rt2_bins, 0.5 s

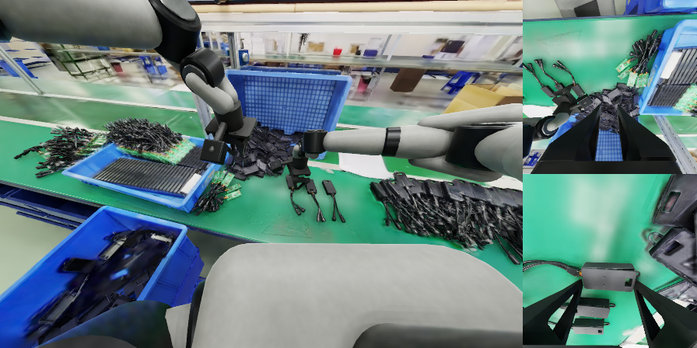R 477 -81 17, -1 0 -100, 99 11 -1, 79. L 381 124 238, 15 -5 -99, 25 97 0, 26. Base. Camera 62 61 482, 70 0 -72, 1 -100 0

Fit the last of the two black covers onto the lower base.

0 129 129 145 129 128 135 105 128 128 128 128 128 128 180 128 128 128
